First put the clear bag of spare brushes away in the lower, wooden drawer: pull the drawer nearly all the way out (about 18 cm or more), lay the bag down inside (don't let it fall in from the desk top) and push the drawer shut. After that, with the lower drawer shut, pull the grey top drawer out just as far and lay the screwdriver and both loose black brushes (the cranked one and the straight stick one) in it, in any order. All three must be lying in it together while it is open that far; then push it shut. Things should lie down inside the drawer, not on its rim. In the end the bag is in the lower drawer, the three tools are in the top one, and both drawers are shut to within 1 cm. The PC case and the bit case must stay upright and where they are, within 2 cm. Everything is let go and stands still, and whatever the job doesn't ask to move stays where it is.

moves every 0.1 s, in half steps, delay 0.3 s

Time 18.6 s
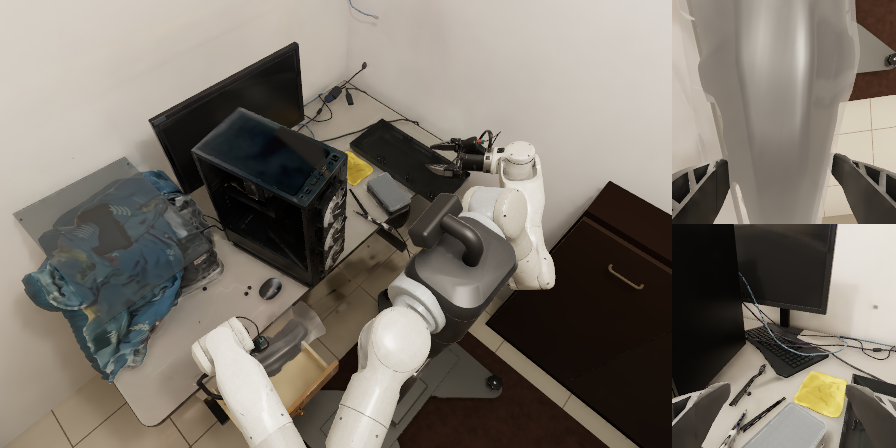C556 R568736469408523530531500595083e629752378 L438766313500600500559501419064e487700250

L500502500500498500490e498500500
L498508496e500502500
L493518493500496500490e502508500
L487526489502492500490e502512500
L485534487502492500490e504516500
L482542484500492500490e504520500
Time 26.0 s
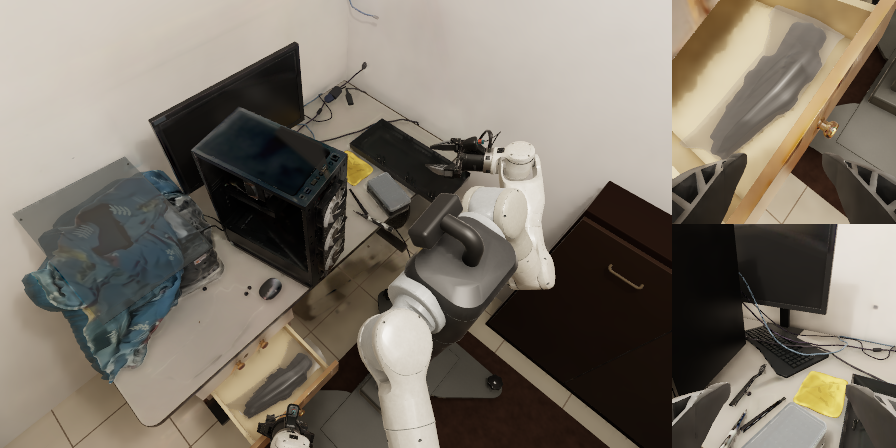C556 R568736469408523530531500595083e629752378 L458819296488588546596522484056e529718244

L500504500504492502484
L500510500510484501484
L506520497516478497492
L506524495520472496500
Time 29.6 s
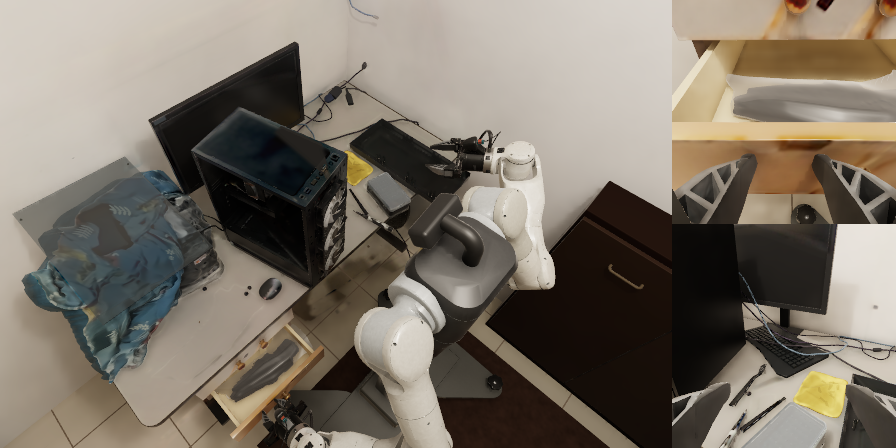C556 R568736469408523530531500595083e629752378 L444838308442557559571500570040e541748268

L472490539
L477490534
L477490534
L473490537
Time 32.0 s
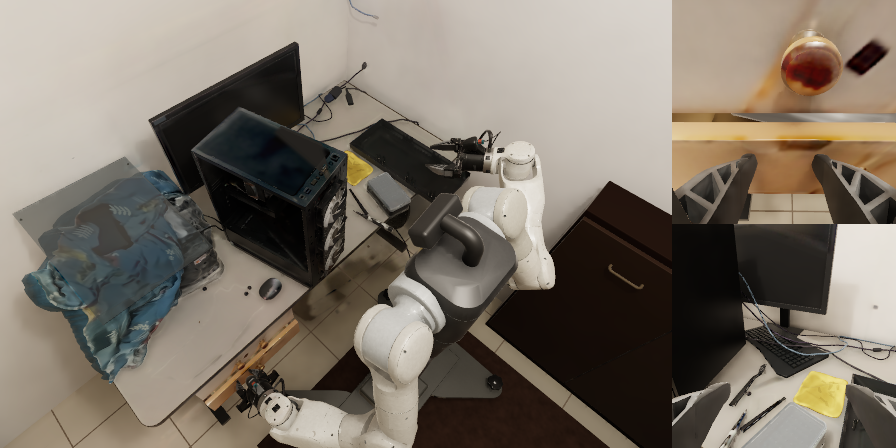C556 R568736469408523530531500595083e629752378 L422838330442557558571500570040e525758278

L486488523
L486488523
L488488523
L488488523
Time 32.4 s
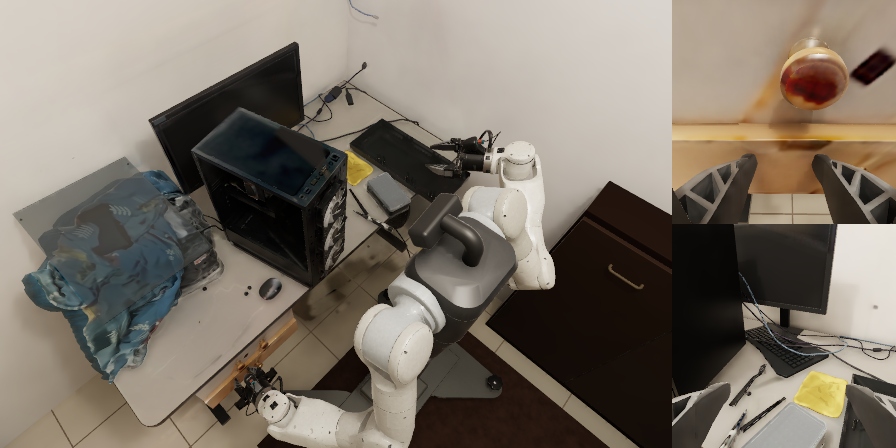C556 R568736469408523530531500595083e629752378 L421838332442557558571500570040e524759279

L486488525
L486488525
L486488523
L486488523
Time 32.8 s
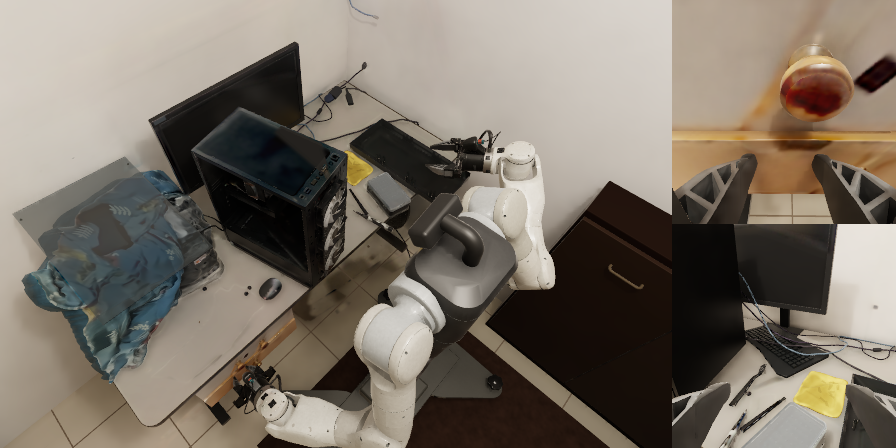C556 R568736469408523530531500595083e629752378 L419838333442557558571500570040e523759280

L486488525
L500500500500500500500
L500500500
L502496502
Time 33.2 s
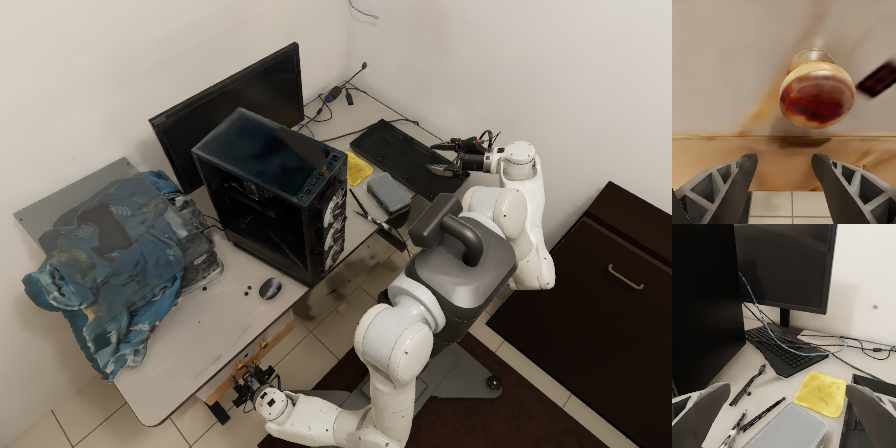C556 R568736469408523530531500595083e629752378 L419838333442557558571500570040e522759280

L504498500
L504502500
hold
hold
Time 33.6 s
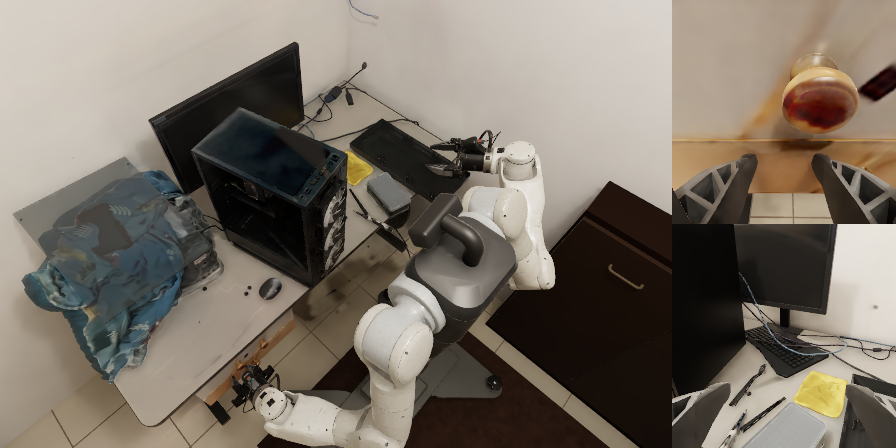C556 R568736469408523530531500595083e629752378 L419837333442557558571501570040e522759280

L514472503
L526442504
L519428506489500489500
L505428510480502478500
L491426515480504484500
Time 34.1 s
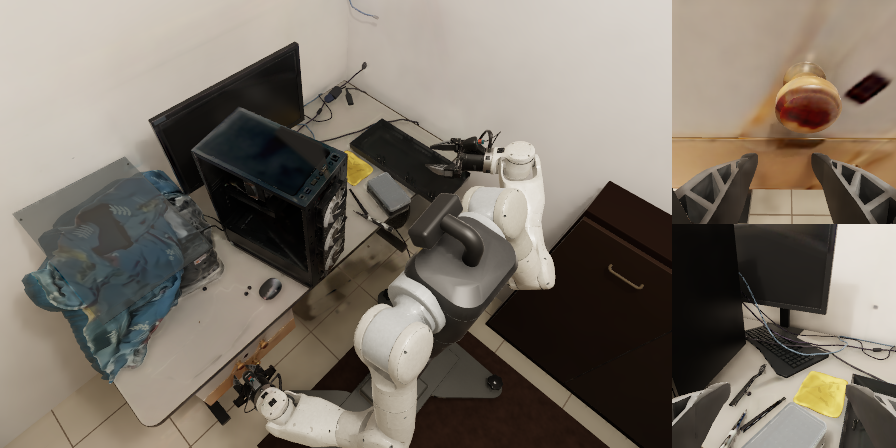C556 R568736469408523530531500595083e629752378 L421834333442557558571500570040e524758278

L495440513483502486500
L499468508491500493500
L497486506
L500500500500500498481
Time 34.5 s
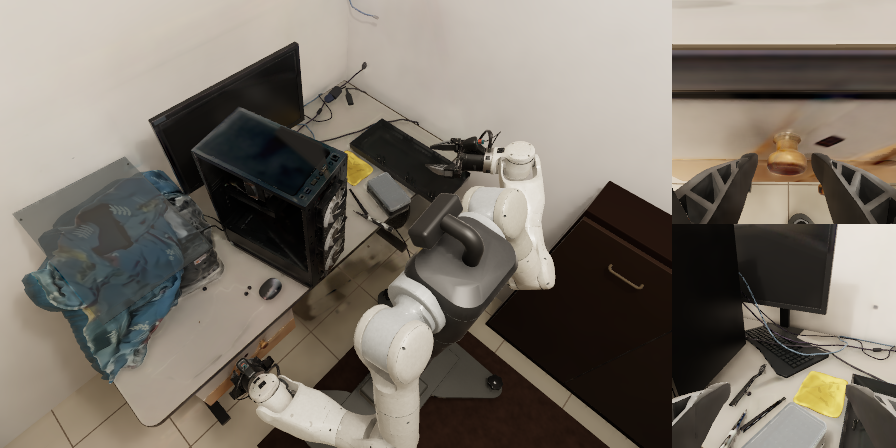C556 R568736469408523530531500595083e629752378 L423821333452573549571500570040e525755273

L500500500500500498481
L500500502502500500490
hold
hold
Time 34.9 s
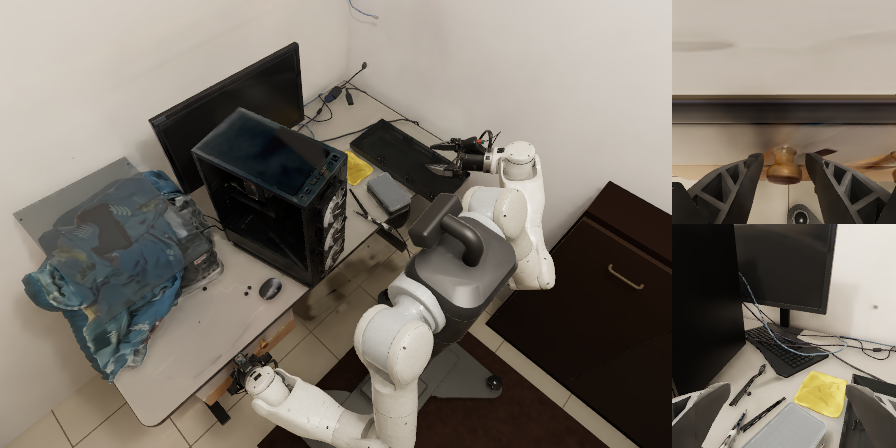C556 R568736469408523530531500595083e629752378 L422819334453575547571500570027e523755273

hold
L500504500
L500508500
L500508500
L502510500
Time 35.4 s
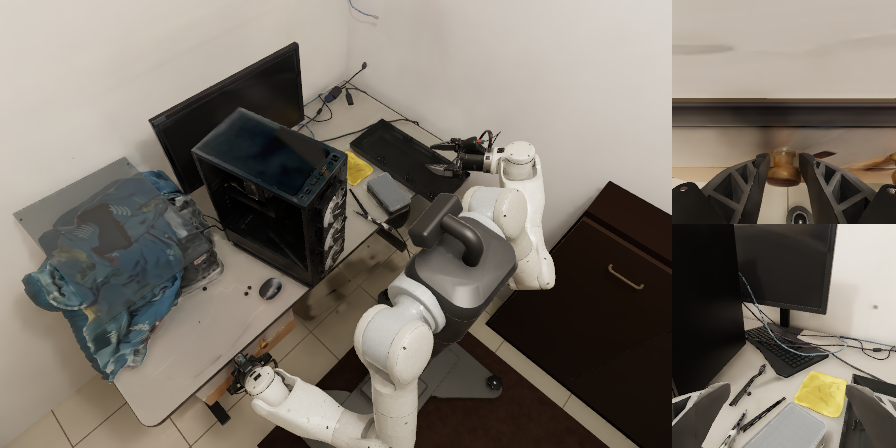C556 R568736469408523530531500595083e629752378 L422819334453574548571500570022e523755273

L504510500
L504510498
L504510498498500498489
L504508498498500498489
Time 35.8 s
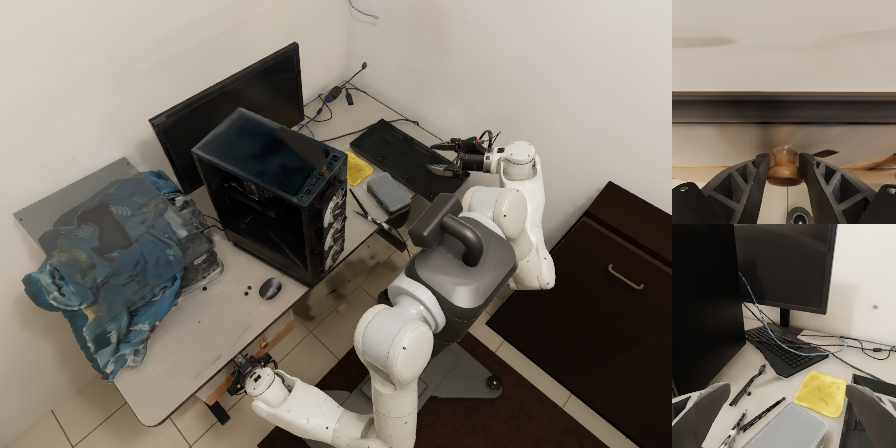C556 R568736469408523530531500595083e629752378 L422819334453574549571499570022e523755273

L504508498498500498490
L504508498
L504508498
L509514493
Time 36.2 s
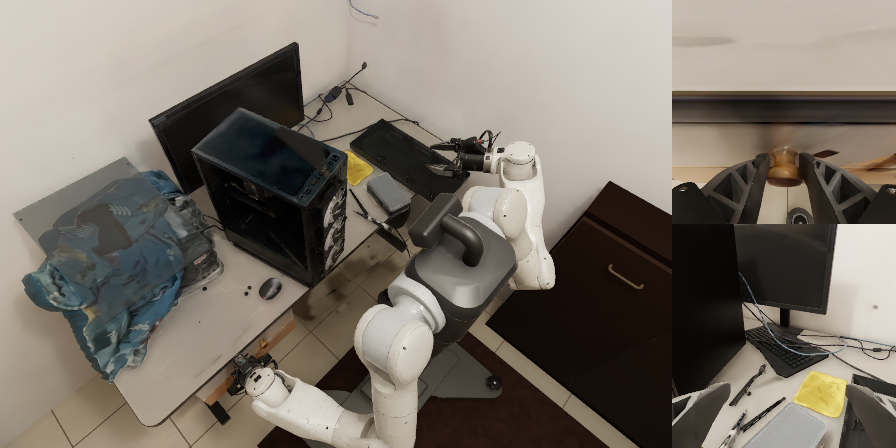C556 R568736469408523530531500595083e629752378 L422819334453574549571499570022e524755273

L515518487
L518522482
L522528480
L524528478
L526530475495500494490
L526530473495498494490
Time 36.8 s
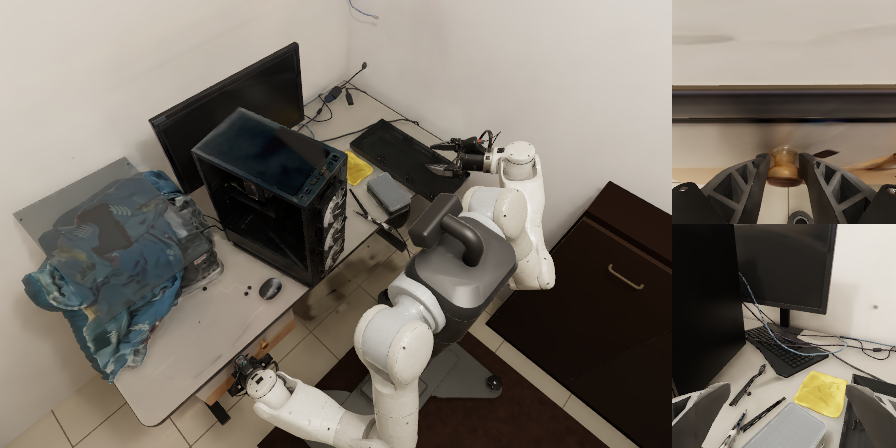C556 R568736469408523530531500595083e629752378 L422819334452572550572500570022e525755272

L528530473493498493490
L530530473493498493490
L528530473493498493490
L529528471493498493490
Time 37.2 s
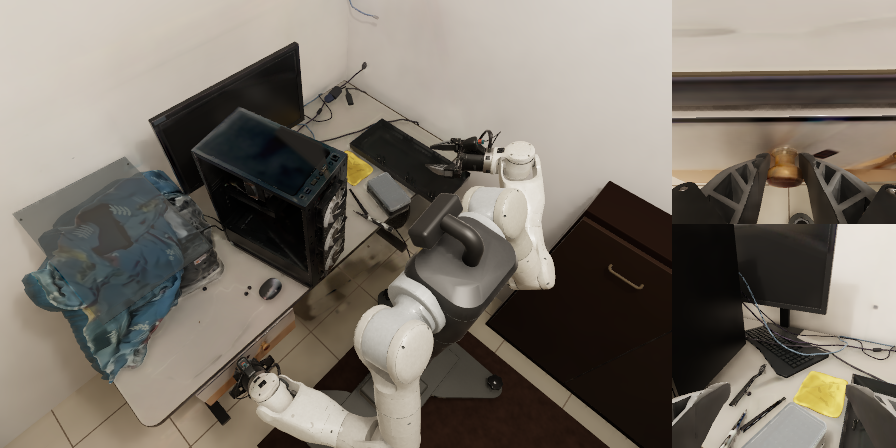C556 R568736469408523530531500595083e629752378 L424819333451571551572500569022e527754271

L531528469495498492490
L533526469495498492490
L533526467493498493490
L537524464493498493490
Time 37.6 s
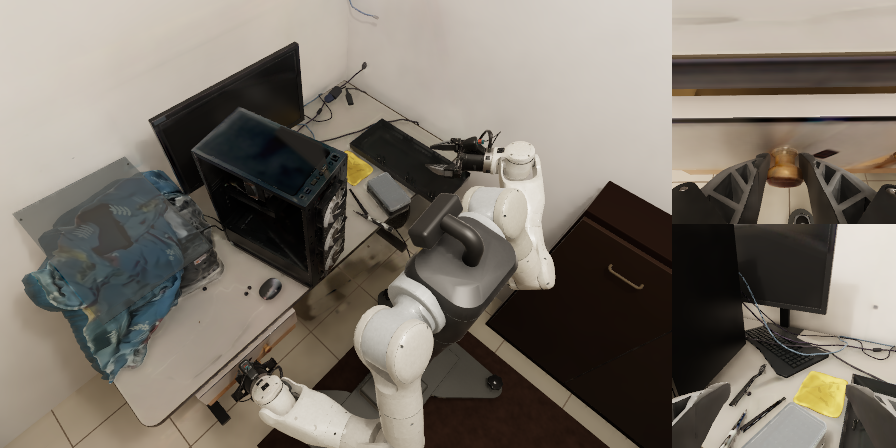C556 R568736469408523530531500595083e629752378 L426819330451571551572501569022e529753270

L539524462495498492490
L537522464495498494490
L537522464495498494490
L537520464495498492490
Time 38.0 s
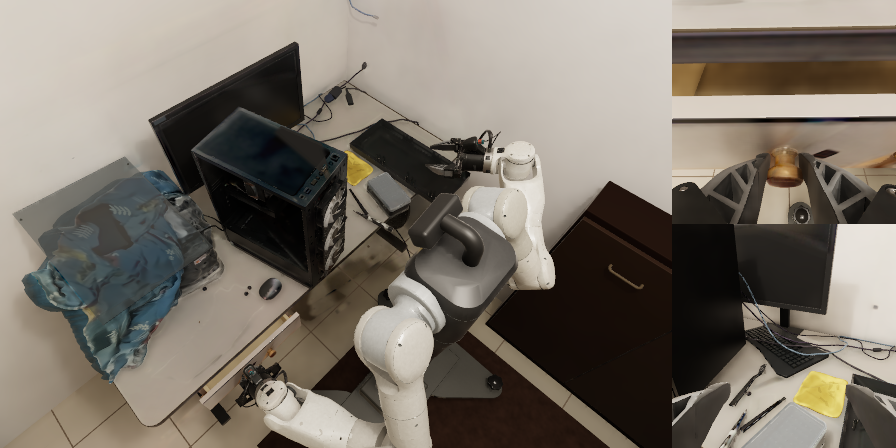C556 R568736469408523530531500595083e629752378 L429819327451571550572500569022e532751268

L537518464495498492490
L535518465495498494490
L529518471495498494490
L529518471495498494490
